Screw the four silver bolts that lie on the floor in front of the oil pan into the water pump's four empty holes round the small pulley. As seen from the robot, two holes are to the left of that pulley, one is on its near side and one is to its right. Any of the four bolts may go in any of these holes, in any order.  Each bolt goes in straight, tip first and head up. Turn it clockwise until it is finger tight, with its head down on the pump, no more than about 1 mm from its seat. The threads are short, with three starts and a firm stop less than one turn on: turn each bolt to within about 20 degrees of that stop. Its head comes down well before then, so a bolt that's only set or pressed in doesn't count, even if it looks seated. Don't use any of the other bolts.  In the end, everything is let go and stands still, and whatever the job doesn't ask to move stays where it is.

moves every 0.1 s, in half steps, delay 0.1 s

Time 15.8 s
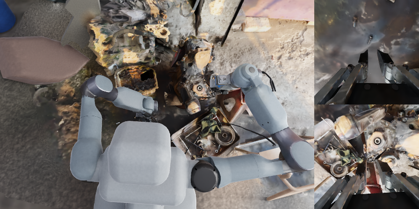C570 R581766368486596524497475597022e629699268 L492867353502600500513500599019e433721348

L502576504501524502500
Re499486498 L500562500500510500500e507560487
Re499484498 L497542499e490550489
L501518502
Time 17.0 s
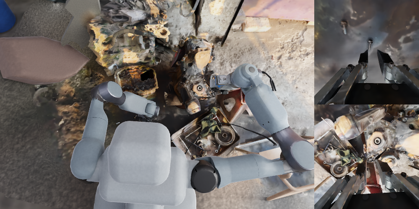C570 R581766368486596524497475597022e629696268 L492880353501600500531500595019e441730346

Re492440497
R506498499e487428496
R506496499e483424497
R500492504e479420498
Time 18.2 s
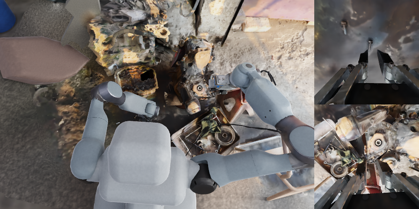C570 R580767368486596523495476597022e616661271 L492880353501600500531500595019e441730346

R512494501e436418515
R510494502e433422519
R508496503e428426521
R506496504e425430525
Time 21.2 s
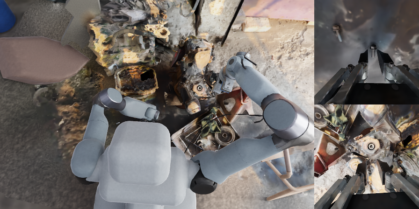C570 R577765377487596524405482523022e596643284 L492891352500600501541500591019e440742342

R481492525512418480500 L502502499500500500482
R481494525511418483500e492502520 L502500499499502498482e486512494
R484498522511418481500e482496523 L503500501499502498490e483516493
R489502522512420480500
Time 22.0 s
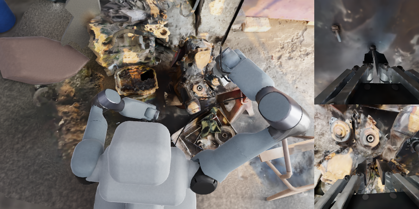C570 R570767386485596524432508427022e595646292 L492891352500600500541500591006e437744341

R505516504 Le485514492
R503504505
R501496506
R500496504
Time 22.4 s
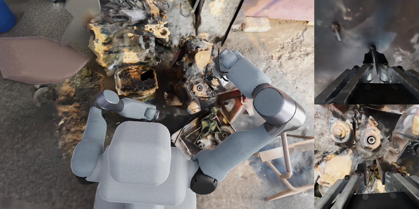C570 R571770386486596523432508427022e593646295 L493891352501600500541500591006e436746340

R500498504
R500498504
hold
hold
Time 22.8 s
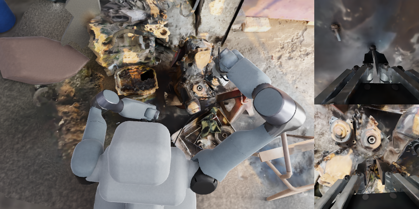C570 R571770386486596524432508427022e593646295 L492891352500600500542500591006e436745340

hold
L498488501
L498478501
L502448504
L505424502
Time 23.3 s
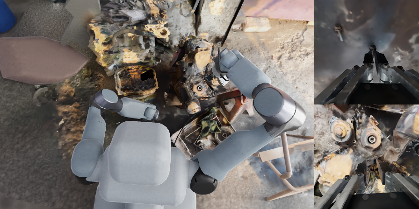C570 R571770387486596524432508427022e592646295 L492888352500600500541500591006e434743341

L513394504501486497496
L520374503501474497496
L528378506503452489496
L534392505507434483496
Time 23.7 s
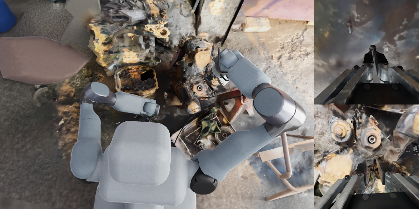C570 R571770387486596524432508427022e592646295 L493868353501600501525499597006e425732344

L523412506508428480496e458438506
L521420510506426477496e431480488
L522428507503426471496
L530432502501428468496
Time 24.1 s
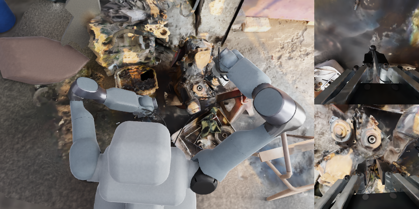C570 R571770387486596524432508427022e592646295 L498849356515598511466495594006e412724343

L535436498498430465496e436510472
L538436503497432463496e447502476
L532436510494436462496
L533438508489436461496
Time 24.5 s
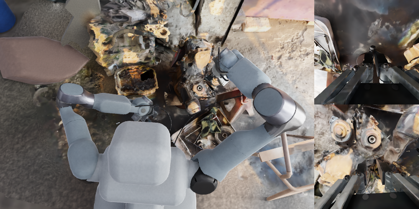C570 R571770387486596524432509427022e592646295 L504838357530593520428509569006e400728337

L534440509486436460496
L540440509485436458495
L537442510482438455496
L539442509478440453496
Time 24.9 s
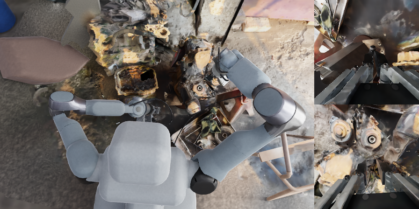C570 R571770387486596524432509427022e592646295 L511826360546584529412539527006e391735329

L536442513475442452496
L539442511475444452496e480556452
L536442513473448451496e485560449
L539442509468450447496
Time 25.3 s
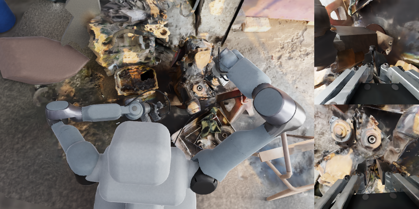C570 R571770387486596524432509427022e592646295 L519814363559572537429568482006e386744321

L533442517468452447495
L534444514466454448495
L532444515463458445496
L536442513462462443496
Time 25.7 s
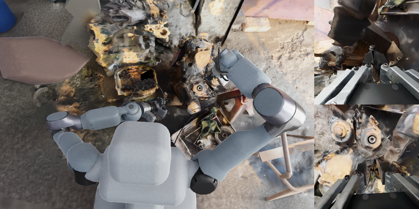C570 R571770387486596524432509427022e592646295 L526802366571556544471579446006e385756310

L535444516460464444496
L538446517457466443496e542582429
L544446525457470439496e557584428
L549446529458474436495
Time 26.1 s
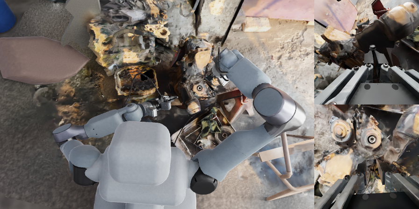C570 R571770387486596524432509427022e592646295 L536788369580535548524556421006e394772297

L570448545466480443496
L591448555473486451496
L604464563485494472496
L605486570496498493496
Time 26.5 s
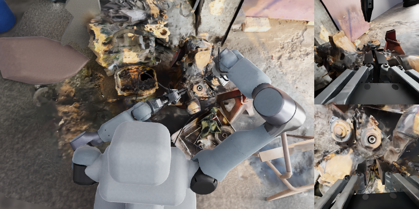C570 R571770387486596524432509427022e592646295 L551778377584517551545530416006e410783293

L593500563
L577510550
L550516535
L532510522
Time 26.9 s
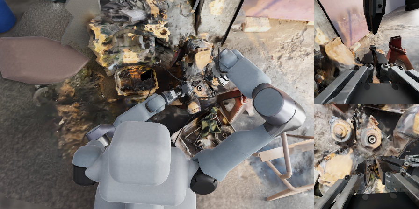C570 R571770387486596524432509427022e592646295 L568777388584516552546528416006e427783302

L514506511e501486524
L508502503e494488519
hold
hold
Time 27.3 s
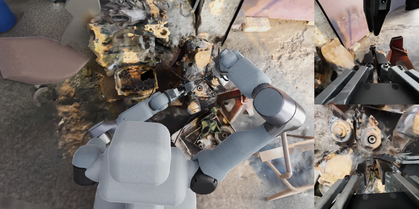C570 R571770387486596524433509427022e592646295 L571778390584516552546528416006e430781306

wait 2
R496506502
R495514503
R493522504
R494526505
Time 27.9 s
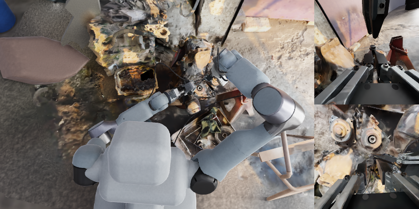C570 R571772387486596524433509427022e592647296 L571778390584516552546528416006e430781306

R494522505e482500518
R496518505e481496516
R501514502
R502514499
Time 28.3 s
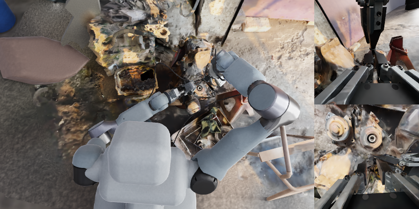C570 R569775389486596524433509426022e590647300 L571778390584516552546528416006e430781306

R500508500
hold
hold
hold
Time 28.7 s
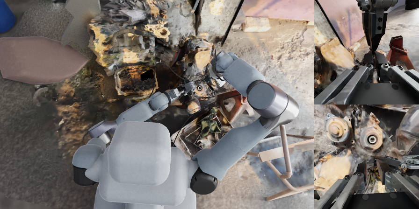C570 R569777389486596524433509427022e590648300 L571778390584516552546528416006e430781306

R499502498
R501504497
R501502497500500500479
R501502497500500500479 Le493494508
R502502499500500500488 Le493494508
R502502499500500500489
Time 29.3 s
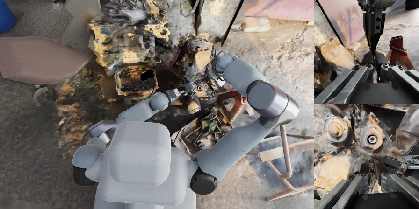C570 R569777389486596524433509427012e590648301 L571778390584516552546528416006e429781307

R502502499500500500489
R502500499500500500489
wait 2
L500500500499500498514
L500500500499500498514
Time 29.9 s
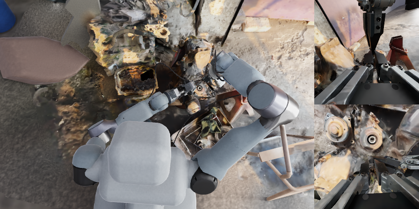C570 R569777388486596524433509427012e590648300 L571778390584516551546528416007e429781307

L498500501500498500511
hold
hold
hold
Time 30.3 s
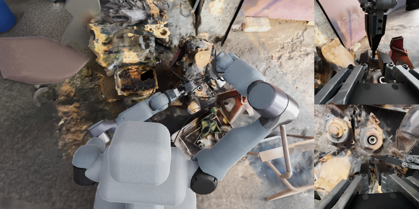C570 R570777388486596524433509427012e590648300 L571778390584516552547528416018e428781307

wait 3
L490498494
L480496488
R506502504 L455494474
R510502506 L435490461e426494482
R526508516 L408492448e399492464
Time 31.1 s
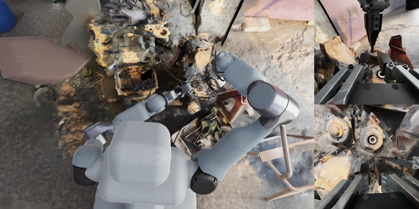C570 R570777389486596524433509427012e590648301 L564778386584516552547528416018e422781304

R540512522502496499490 L394496438
R543514523504482494490 L383514439502504508500
R534514518505468488490e486504521 L379524443503504519500
R526516516506458486490e478502523 L381538456514510540500
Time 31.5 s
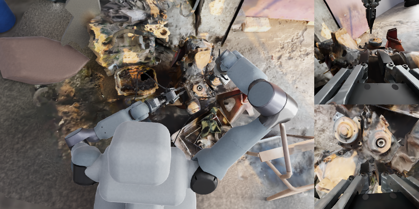C570 R576779393486596525441512420012e591651303 L542781376583520552545531416018e399776296

R528518515507450483490 L388550461522516556500
R526524516506446481490 L402550476532524562500e415414519
R522528516508444480490 L415552479535530563500
R516530514508444480490 L418554486532534562500
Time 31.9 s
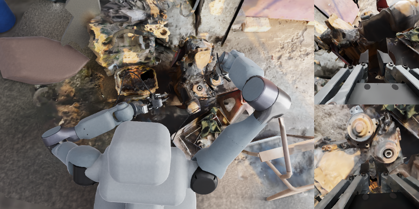C570 R581783396488596526477523405012e587652308 L519792369576544547515559420018e379761295

R515532512506442481490 L418558486532538562500
R508534512506444481490e465510533 L419556487531544561500
R508534512506448481490e464510534 L419560483527546561500
R504534507503454483490 L416558489525548557500
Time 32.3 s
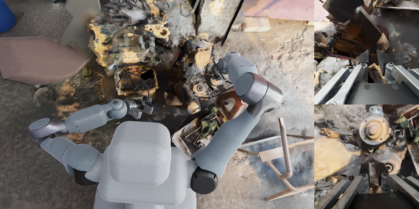C570 R583789399491596527521528406012e583654313 L502805366564566539464571439018e371746301

R504534507503462487490 L418558488521552554500
R497540511503478492490 L413560493517554554500
R496548509500490496490 L415560492514556554500
R495538507 L411560494512560550500e502484513
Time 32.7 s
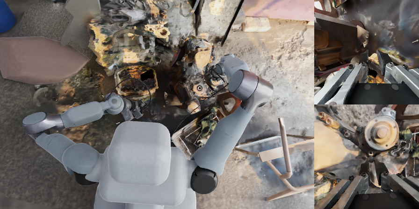C570 R583796401492596527543527414012e579658318 L486817362547584528420554473018e369737305

R496524506 L414562490509562547500e505492513
R496510506 L412562491503562546500
R498504501 L416560489500564545500
L413560493499566541500
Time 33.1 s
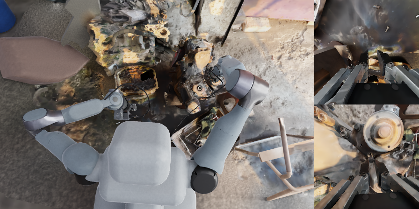C570 R582800402492596526545527415012e579661321 L468829360526595516404523519018e370733309

L415560487492568538500
L411566489491570531500e541378593
L403570496495574530500
L389592494495574525500e556416570
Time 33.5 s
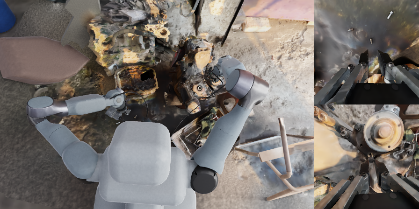C570 R582800402492596526545527415012e578661321 L454842356509599504423504564018e376723320

L390606491496566518500e549468547
L414620490498540510500
L435626491498520505500
L460612491497508504500e547550525
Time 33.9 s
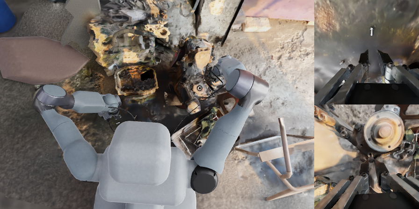C570 R582800402492596526545527415012e579661321 L436867355501600501456500590018e387718331

Re512502496 L470594498e548548523
Re512502496 L484562504
L485542501
L495520503
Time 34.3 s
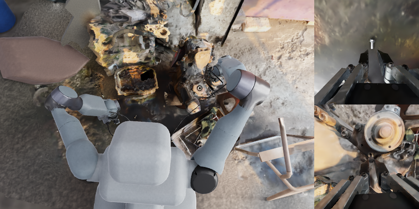C570 R582800402492596527545527415012e579661321 L433881354500600500456500590018e393725334

L499506503
hold
hold
R498504501 L501506502
R496508502 L502512504
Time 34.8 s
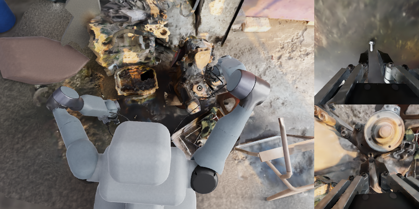C570 R582800402492596526545527415012e580661321 L433882354500600500456500590018e394727334

R495512503 L501524502500502500500
R496512505 L501534502500504500500
R496510506 L500536500
R498508505 L496534500
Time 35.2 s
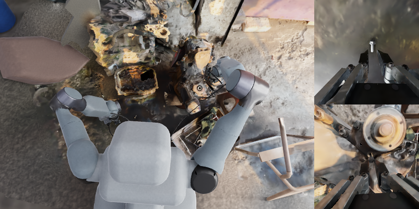C570 R581803402492596526545527415012e579663322 L434887354500600500458500591018e397730335

R496506506 L496522502e519510506
R496506506 L496512502e514502506
R496506506 L496506505
R498508505 L495506503
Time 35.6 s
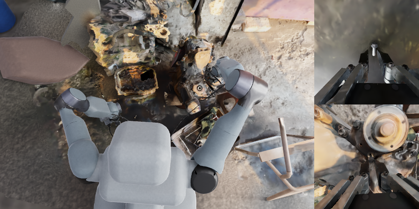C570 R581804403493596526545527415012e579664322 L434891354500600500458500591018e400733335

R499510503 L498504501500500500482
R499508503 L499502498500500500482
R498506501 L498500501500500500490
hold
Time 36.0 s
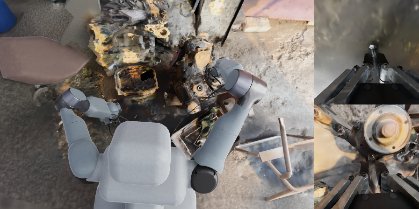C570 R581805403492596526545527415012e579665323 L433891354500600500458500591006e400733335

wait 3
R499506503 L498488501
R499510503 L498476501
R499510503499526507490 L500444500
R499506503497552515490 L504418498
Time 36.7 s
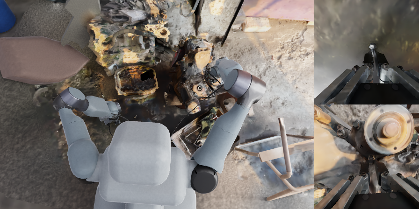C570 R581807404493596527541527413012e579666324 L433888355500600500458500591006e398730335

R499504503496560518490 L519388502500494500496
R499504503495560516490 L531370500501490497496
R499502503495560516490e506506499 L554364504504470491496e458408483
R499502503496560518490e506506499 L566366506506450486496e456422475
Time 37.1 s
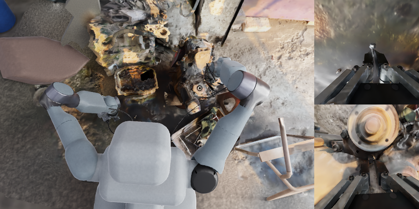C570 R581807404493596526497526404012e583668323 L436866356500600501450499587006e390716333

R499504503497560517490 L575382506507440478496
R499506503497560517490 L578398507508432471496
R500506504495560516490 L585414508506430463496
R500506504495560516490 L590420510506430459496
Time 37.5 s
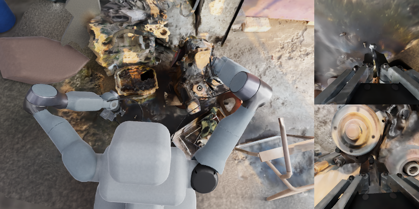C570 R581807405493596526447519417012e586669321 L453841358517598511413510549006e378707325

R500506504497560517490 L590428510501432459496
R500506504497560517490 L592432504498434456496
R500504504497560517490e509510500 L593432511494436454496
R501504502496560518490e503506501 L591434507488436450496
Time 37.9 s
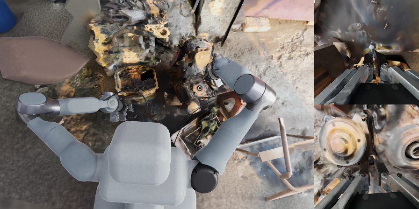C570 R581808405493596527417509445012e590672320 L468829361536590523407535507006e371710318

R501502502495560516490 L593432511485440449496
R501502502497560515490 L590434508484442447496
R501502502497560515490 L590432510481444445496e492552480
R501502502495558516490e499502503 L589436506475448443496e497558481
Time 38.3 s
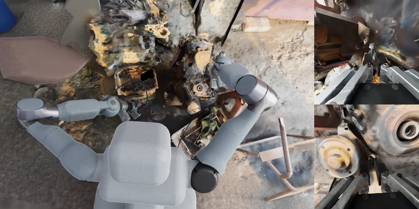C570 R581808405493596527401497487012e591673320 L487815364555576535433565463006e369717314

R501502502496558518490e493498504 L590434512474452441496
R503502501497560515490 L589434511472456440496
R502502499497560515490 L590434510469460439496
R500502500496560518490 L588436509466462439496
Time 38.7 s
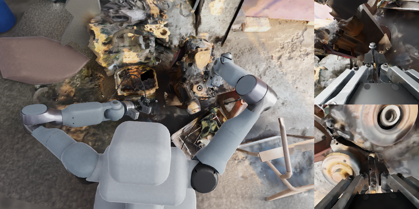C570 R581808405494596527408484537012e592673320 L507800367571554544490571430006e370730311

R502502499496560518490 L574446509471472448496
R502502499495560516490 L560456507475480456496e522564491
R500502500495560516490 L539468509484486470496e517548489
R500502500496560518490 L525480505490490480496
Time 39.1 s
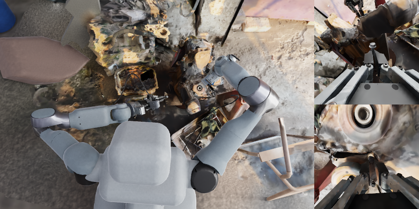C570 R582808405493596526432476569012e594674319 L519792369578540548520556420006e374740311

R499502498498534510490 L513490503495496491496
R497502499499508503490 L506494499
L501496502
L501496502
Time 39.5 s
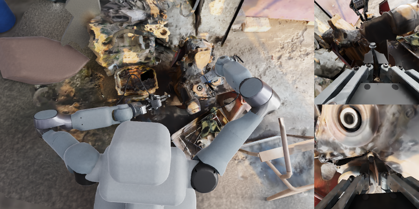C570 R582808405493596527449474582011e596676318 L521790369579537549526552419006e375743310

L501496502
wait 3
R497500499500500500514 L504496500498498496496
R500500500500500500505 L507492501496498493496
R499500498 L521484502493496486496
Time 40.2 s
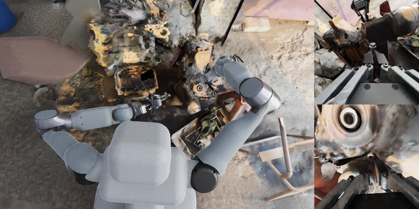C570 R582808405493596526449474582018e596675318 L522789369580536549528550418006e376744310

R501496502 L530478507490494480496
R502484499 L548472509489492474496
R504472495 L556468514487492471496
R507444487502498499505 L573466519487494471496
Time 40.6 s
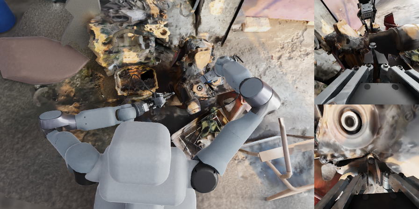C570 R581807405493596526449474582016e596674317 L529784371582527550538540416006e381749311

R510422479502494499505 L580466529491494473496
R507418478504460491500 L587472534496496484496e580554524
R504426478504426482500 L587482538500498491496e584546529
R497438477505416479500 L587488543
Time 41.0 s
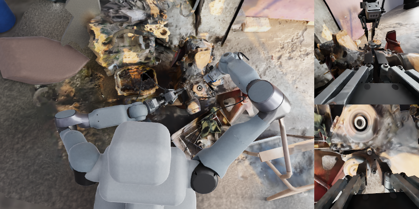C570 R582793401492596526431476568020e598666310 L546777376584516551546528416006e394758316

R497442481508414480500 L585498548
R490446476509414482500 L576502547
R485448476509414482500e506470463 L563508544
R476448476509412482500e497466468 L547514539
